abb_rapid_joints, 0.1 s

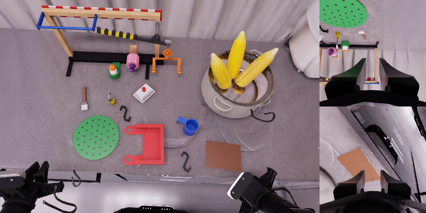R joints 0 50 -40 9 64 -58, 181 -271 98, 38 11 -92, -77 59 -25, 28. L joints 7 33 -36 -1 44 2, 207 323 174, 82 9 -57, -10 100 1, 19. Camera 139 0 772, 40 -1 -91, 3 -100 2
T_ROB_R: MoveAbsJ [0.0,50.1,-40.3,8.9,63.7,-57.9], vmax, fine, tool0;
T_ROB_R: g_MoveTo 27.9;
T_ROB_L: MoveAbsJ [6.6,33.2,-36.3,-1.5,43.5,2.2], vmax, fine, tool0;
T_ROB_L: g_MoveTo 19.3;

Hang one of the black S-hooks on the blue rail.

T_ROB_R: MoveAbsJ [12.2,54.6,-39.7,-1.3,57.7,-28.5], vmax, fine, tool0;
T_ROB_R: g_MoveTo 39.7;
T_ROB_L: g_MoveTo 19.7;
